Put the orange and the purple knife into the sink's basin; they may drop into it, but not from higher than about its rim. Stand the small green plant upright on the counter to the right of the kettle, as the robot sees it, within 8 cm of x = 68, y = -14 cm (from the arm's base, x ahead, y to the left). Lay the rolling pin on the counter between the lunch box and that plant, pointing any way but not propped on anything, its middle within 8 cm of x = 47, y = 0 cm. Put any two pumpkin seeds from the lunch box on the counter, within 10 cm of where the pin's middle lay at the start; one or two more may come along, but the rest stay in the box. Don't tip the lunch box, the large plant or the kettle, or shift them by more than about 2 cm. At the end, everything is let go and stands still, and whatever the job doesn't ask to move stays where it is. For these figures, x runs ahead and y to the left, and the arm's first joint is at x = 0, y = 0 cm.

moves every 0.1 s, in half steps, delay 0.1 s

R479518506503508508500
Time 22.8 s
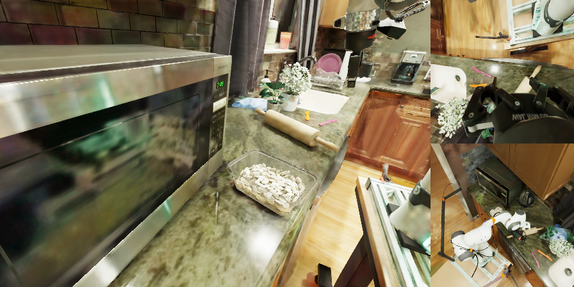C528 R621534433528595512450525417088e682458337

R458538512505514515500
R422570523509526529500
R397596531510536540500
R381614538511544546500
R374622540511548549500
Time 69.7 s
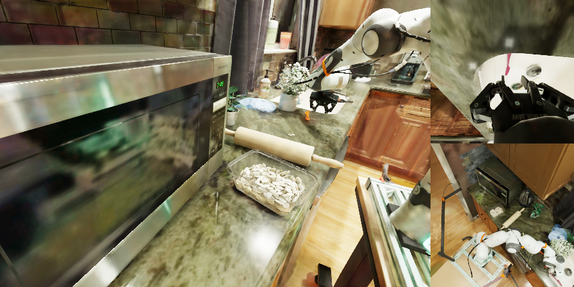C528 R663601547518595526416501554050e638492422

R502502504
R496502502
R494502500
hold
hold
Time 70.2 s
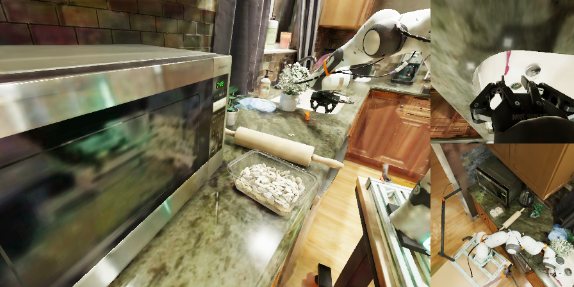C528 R663601547517595527415500553050e639492422

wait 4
R500472494
R498446490
R494406479
R487372466
R476360432493500502500
R468362402489500504500
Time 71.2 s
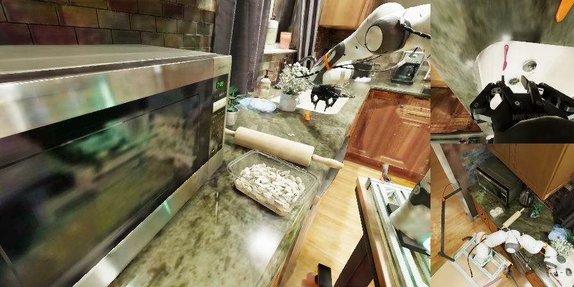C528 R661588549517594530415499552050e639486418

R452398356482500506500
R440430323478500507500
R430462301477500509500
R425478292477500509500
R413492297475500510500
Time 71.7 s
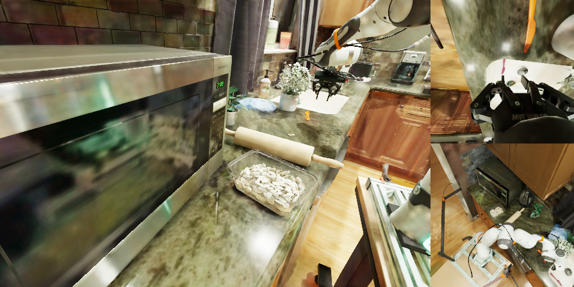C528 R649573529512597522413499550050e639471403

R402500304474498512500
R392510334471488512500
R385518363468480512500
R403520401472480511505
R422520431477480509505
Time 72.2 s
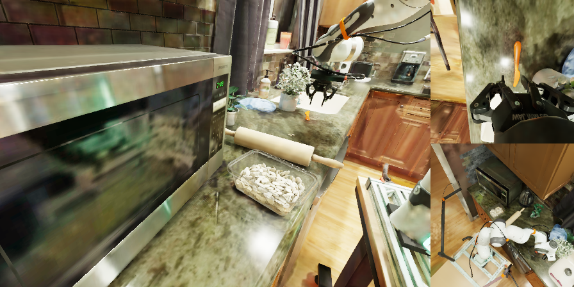C528 R628575505503600507409500542051e640463391

R458514454485488505500
R483508470489492504500
R498504477492496501500
R501502480493498499500
R503502481494500500500
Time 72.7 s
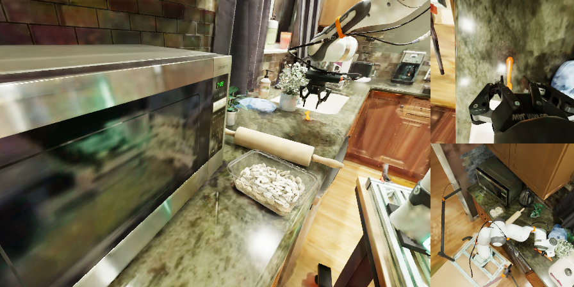C528 R623577501500600503407499537055e639463391

R501500483494500500500
R502500486
R502498488
R501498493
R501496496
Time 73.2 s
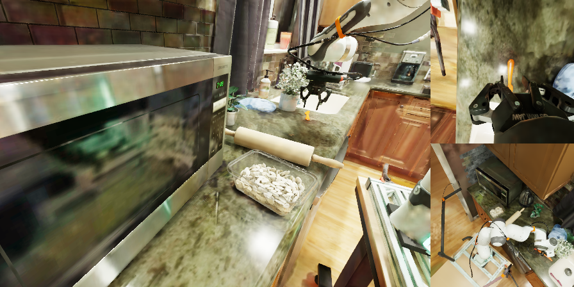C528 R623578499501600501407500537055e639463391

R501496496
R501496498
R501496498
R501498498
R500498497
hold
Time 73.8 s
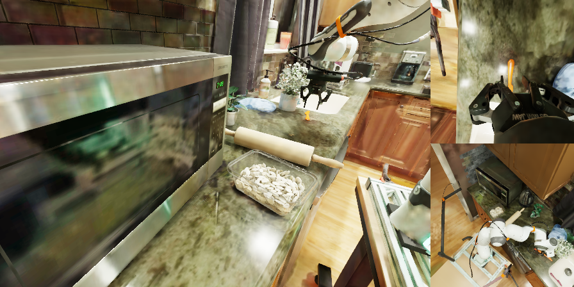C528 R623577499500600501407500537055e639463391

hold
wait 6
R498522499
R498544496
R498554496
R500560503
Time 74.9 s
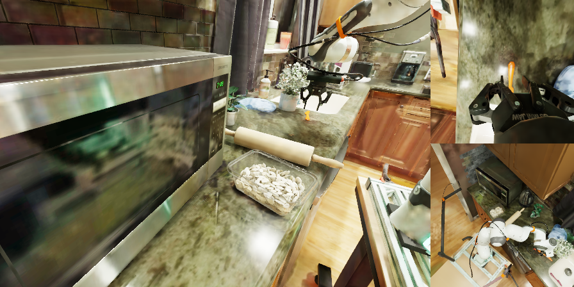C528 R622580497500600499407500537055e639463391

R501556508
R501554514
R500540516
R500528518
R500516518
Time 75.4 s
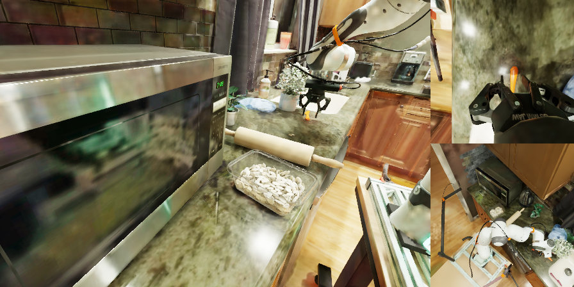C528 R622587496500600499407500537055e638464393

R500512518
R500510518504500498460
R500510518504500498460
R500510516501500498460
R501508511501500498460
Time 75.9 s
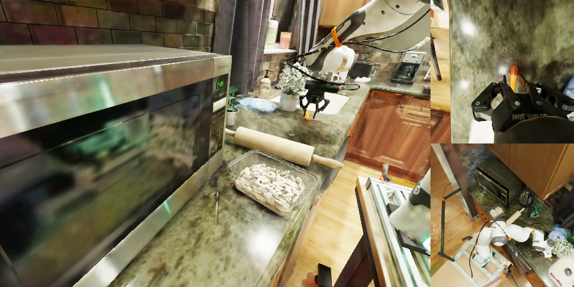C528 R623588497500600500407500537031e637464393

R499504510501500498469
R498500509501500498479
R500500506500500500481
R500500503500500500481
R500500500500500500481
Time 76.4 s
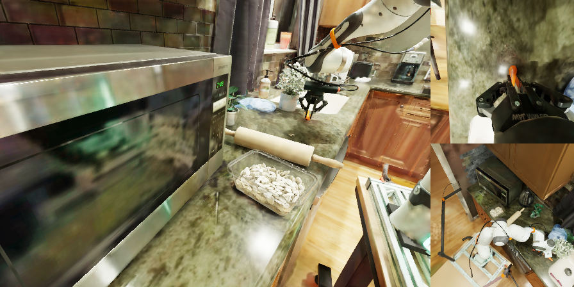C528 R622588498500600501407500537019e637465394

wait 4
R511474493
R520448488
R526430485
R528416479
R522430477
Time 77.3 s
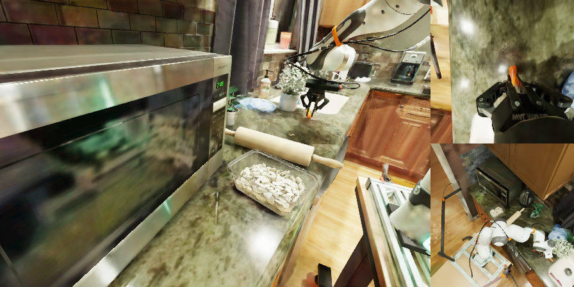C528 R625583499499600502408499538019e638464393

R515450476
R511472478
R508486478495498496490
R510492479497498495490
R508490481497498495490
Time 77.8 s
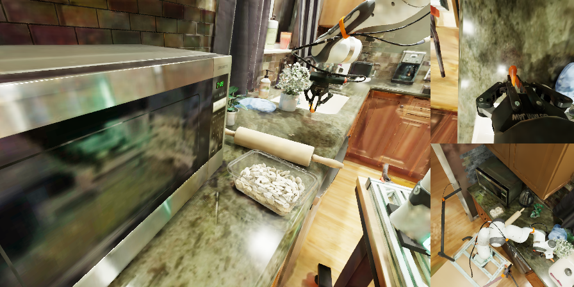C528 R626578498499600502407499538019e641462390

R506490484
R502490486
R501492490
R499496492
R498500496
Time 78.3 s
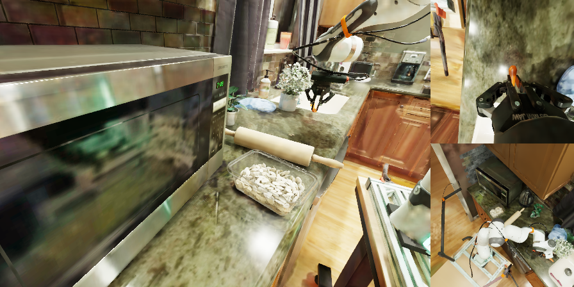C528 R627577496501600501407500536019e641461389

hold
hold
hold
R502502504
R502502504
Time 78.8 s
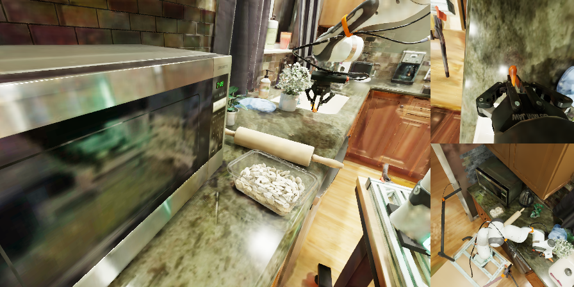C528 R627577496501600500407501537019e642461388

R502502504
R499502504
R499502504
R499502504
R499502504
R499502504
R499502504
R499502504
R499502504
R523496519504502498490
R547492537508506497490
R579486570514512493490
R603482595518516491490
R608486629522516490490
R604492649523516488490
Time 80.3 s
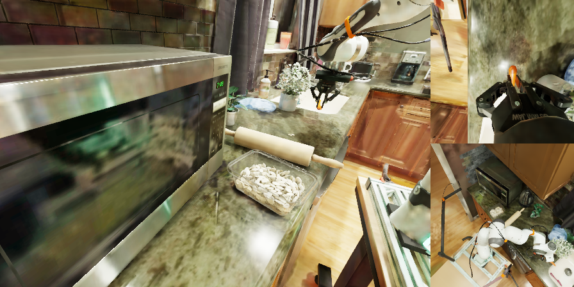C528 R639574506504599509410500544019e642463392

R589502667522514487490
R574512679520512486490
R560534677520512486490
R551552672522514487490
R535582640515510492490
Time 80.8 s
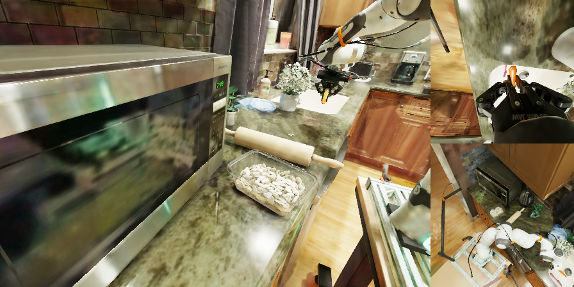C528 R654575534515596523414501551019e639473406

R527602613510508498490
R515616581504504501490
R509622560
R504606545
R501590535502502507490
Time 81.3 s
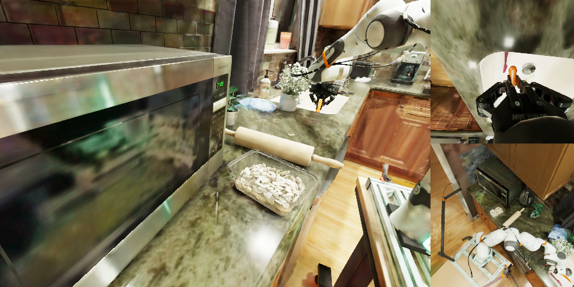C528 R658595546520595526415504552019e636488419

R499554528502502507531
R499526523502502507531
R497506519502502507531
R497498516502502510522
R497498513501502508512
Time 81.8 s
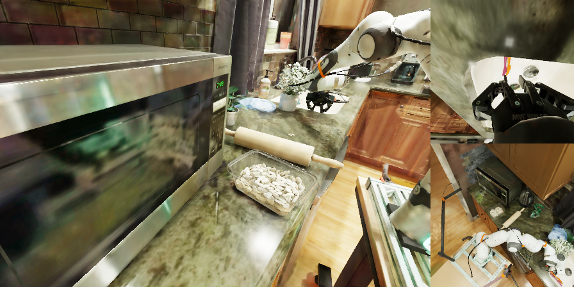C528 R658601549520594526415503552049e636494423

R499502510501502508500
R500504506500502506500
R500504503
R499504502
hold
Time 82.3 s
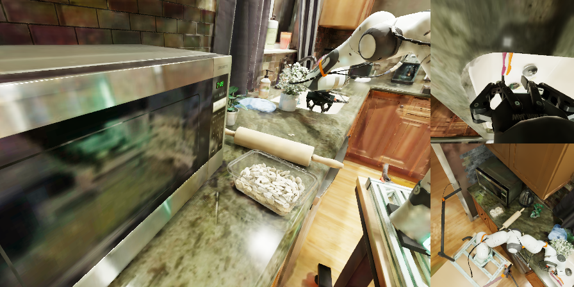C528 R658602550517595527416500554050e637495424

hold
hold
hold
hold
hold
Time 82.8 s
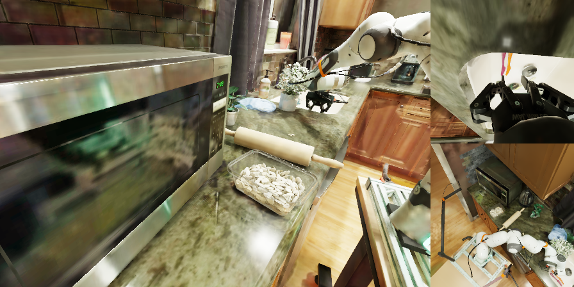C528 R658602550517595527415500553050e637495424

hold
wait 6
R500476494
R498454490
R493420484
R490392475
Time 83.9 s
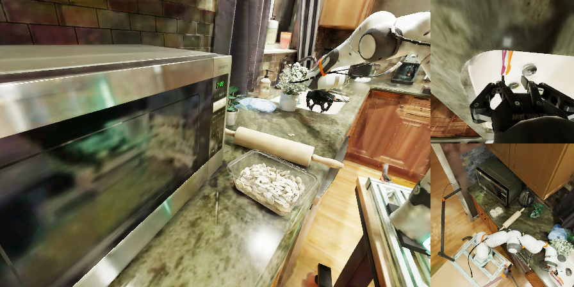C528 R658598550517595527416500554050e637493422

R488378468
R487378463
R492402459
R495426459
R500460463
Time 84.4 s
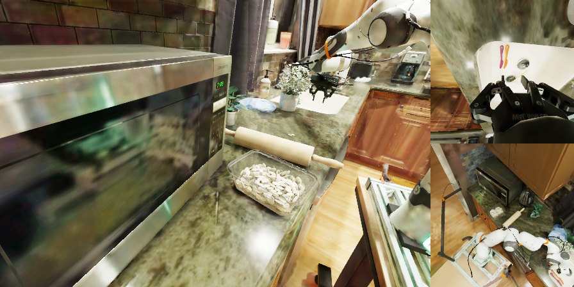C528 R655577549516595528415498553050e638485417

R503484469
R504500474
R504504477
R504502480
R501498483
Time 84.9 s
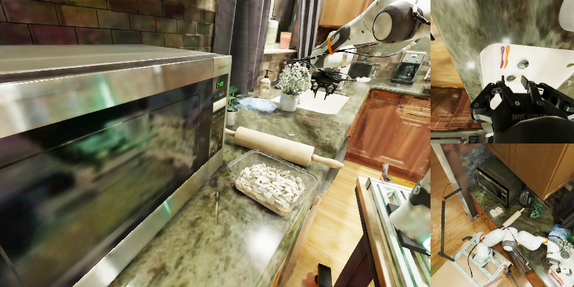C528 R656576546516595526415500553050e638482415

R501494490
R500494494
R500496500
R502500504
R500502506
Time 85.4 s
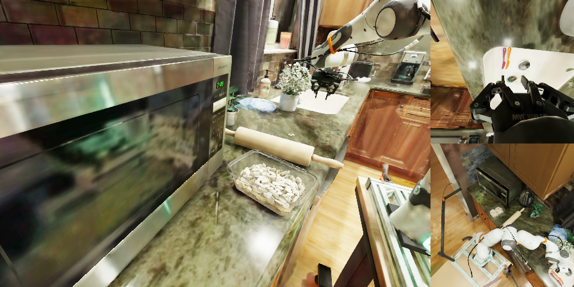C528 R656575544517595526415501553050e638480413

R500502506
R500502506
R500502506
R499502504
R499502504
R499502504
R499502504
R499502504
R499502504
R500502506
R500502506
R500502506
R500500506
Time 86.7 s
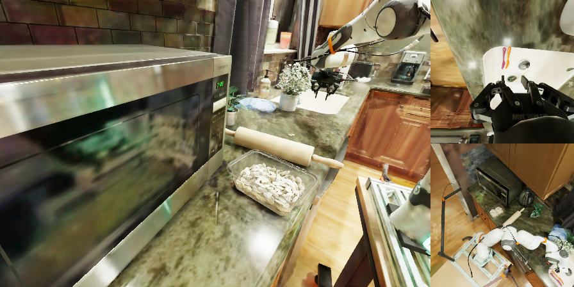C528 R656575544517595526415501553050e637480413

R500500506
hold
hold
hold
hold
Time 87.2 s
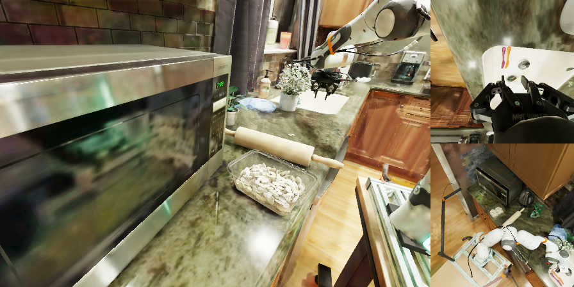C528 R655575545518595527415501553050e637481414

hold
hold
hold
hold
hold
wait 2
